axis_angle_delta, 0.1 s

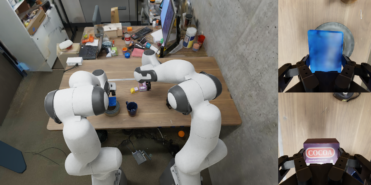R 573 -48 157, 0 0 -100, -100 -8 0, 65. L 483 260 96, -1 0 -100, -100 -8 1, 70. Camera -185 45 1152, 57 -2 -82, -5 -100 -1

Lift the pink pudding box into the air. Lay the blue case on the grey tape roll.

right position: -1.2 2.3 0.5; rotation: 0.02 0.00 -1.00 2.0; gripper: 2.4
left position: -1.3 -1.6 -0.5; rotation: 0.09 -0.12 -0.99 3.5; gripper: 3.0
